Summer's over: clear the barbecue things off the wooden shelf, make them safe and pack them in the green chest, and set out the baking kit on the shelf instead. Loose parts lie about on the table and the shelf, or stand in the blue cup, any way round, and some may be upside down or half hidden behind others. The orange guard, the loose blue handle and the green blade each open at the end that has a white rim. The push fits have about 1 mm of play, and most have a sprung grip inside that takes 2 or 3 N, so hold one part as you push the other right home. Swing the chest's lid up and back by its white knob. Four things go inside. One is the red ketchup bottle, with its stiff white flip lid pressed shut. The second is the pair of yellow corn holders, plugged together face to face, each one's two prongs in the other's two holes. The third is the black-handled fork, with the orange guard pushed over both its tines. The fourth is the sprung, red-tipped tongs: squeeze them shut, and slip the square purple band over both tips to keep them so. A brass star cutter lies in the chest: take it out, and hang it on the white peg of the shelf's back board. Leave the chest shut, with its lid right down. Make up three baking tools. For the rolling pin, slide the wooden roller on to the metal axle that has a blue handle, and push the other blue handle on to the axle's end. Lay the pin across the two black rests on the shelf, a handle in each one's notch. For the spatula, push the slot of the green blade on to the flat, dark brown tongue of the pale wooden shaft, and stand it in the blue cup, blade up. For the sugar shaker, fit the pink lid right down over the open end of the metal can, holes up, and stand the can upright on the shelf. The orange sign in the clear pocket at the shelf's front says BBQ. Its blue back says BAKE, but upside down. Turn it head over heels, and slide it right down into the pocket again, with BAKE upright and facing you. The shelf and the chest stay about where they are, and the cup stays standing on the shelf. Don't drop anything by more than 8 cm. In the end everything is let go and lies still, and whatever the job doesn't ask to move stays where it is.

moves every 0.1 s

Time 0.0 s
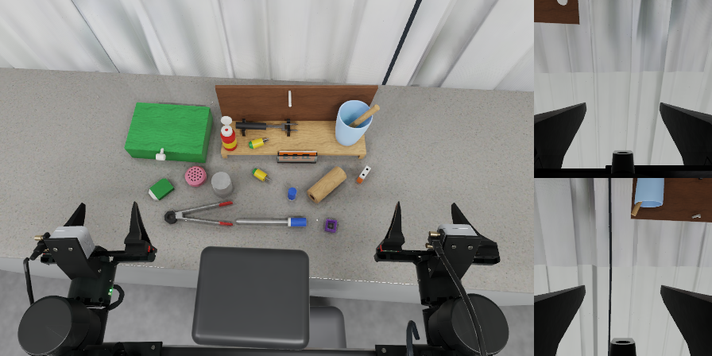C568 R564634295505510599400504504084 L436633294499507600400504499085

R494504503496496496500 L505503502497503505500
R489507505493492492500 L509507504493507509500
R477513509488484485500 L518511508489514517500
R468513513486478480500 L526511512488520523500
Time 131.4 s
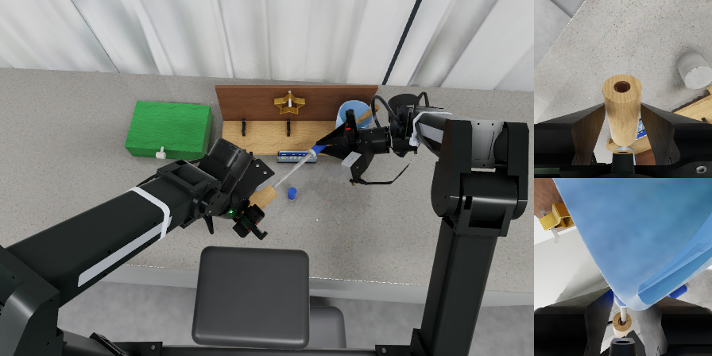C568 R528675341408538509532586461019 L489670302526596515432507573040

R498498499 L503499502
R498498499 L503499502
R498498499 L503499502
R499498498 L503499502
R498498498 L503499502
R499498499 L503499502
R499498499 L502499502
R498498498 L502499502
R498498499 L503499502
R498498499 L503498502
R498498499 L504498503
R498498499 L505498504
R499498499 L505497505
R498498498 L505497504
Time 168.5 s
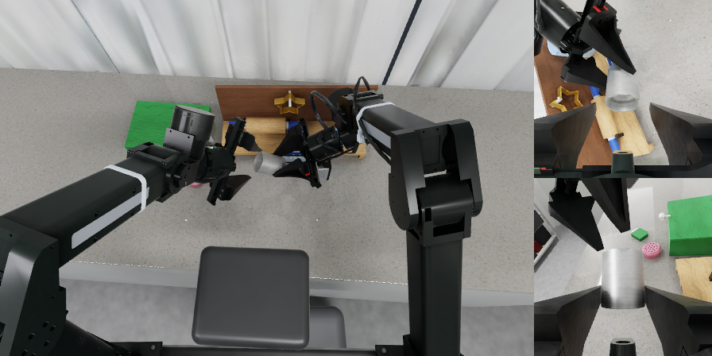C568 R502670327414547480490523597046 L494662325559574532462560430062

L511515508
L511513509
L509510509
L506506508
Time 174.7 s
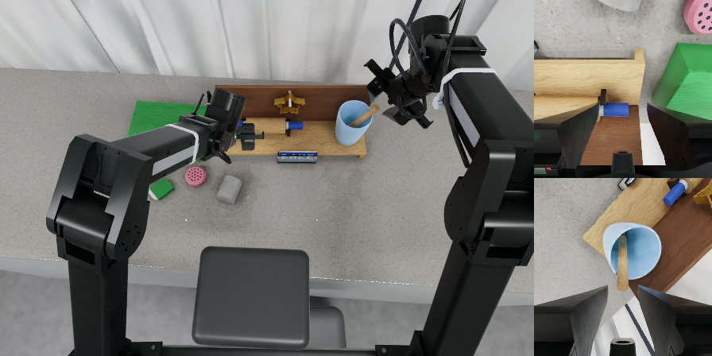C568 R560660358485594530432468566033 L476684352501588548400501501055

L490484471499489499513
L481496462498480499513
L469515458497469499510
L463525460498461499500
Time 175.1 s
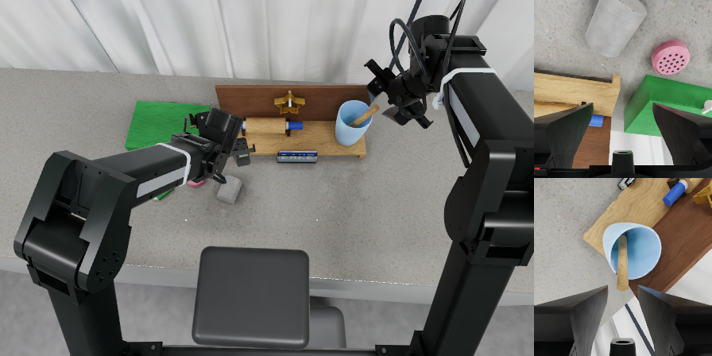C568 R560660358485594530432468566033 L468686337488589543404500473069

L461531475501459500500
L463533487504460501500
L473526497505471501500
L483516502504481501500
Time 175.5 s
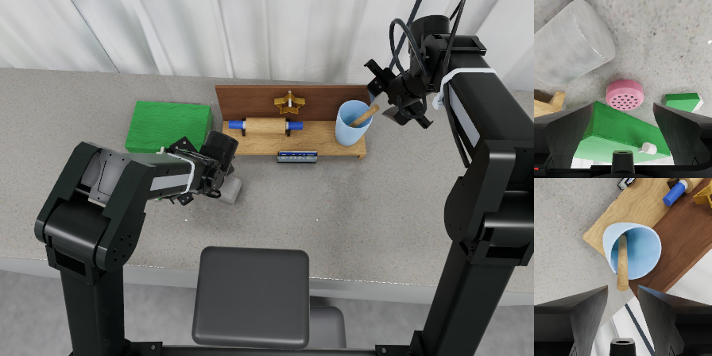C568 R560660358485594530432468566033 L457697331469588536423499436070

L493505505503491500500
L497500504502496501500
L498499502
hold
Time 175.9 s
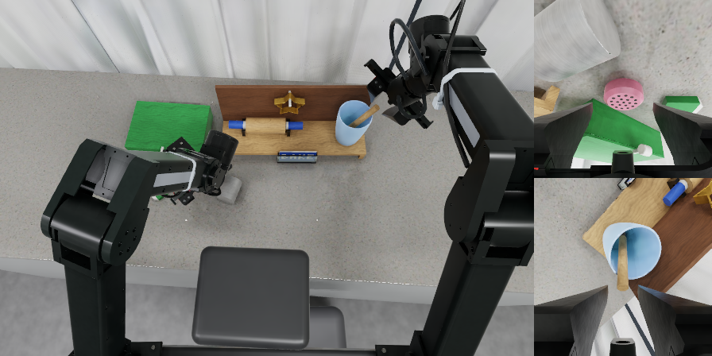C568 R560660358485594530432468566033 L456698332467587536427500432070

hold
hold
hold
hold
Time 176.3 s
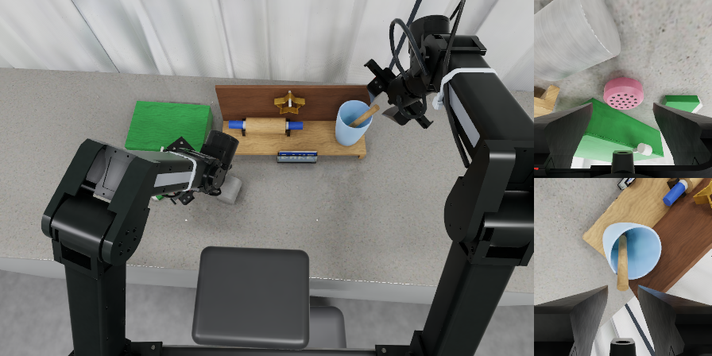C568 R560660358485594530432468566033 L455698333467587536427500432070

hold
L498504501
L497507503
R493502494499498500500 L495513506
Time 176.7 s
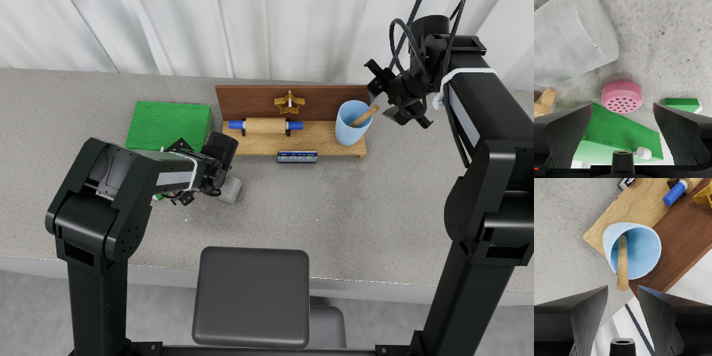C568 R560660358485594530432468566033 L455700333466587535427499431070

R486503488498497501500 L493516509
R468508475495493503509 L494514508
R454513466493490505509 L496510506
R443516463492488507512 L500505504
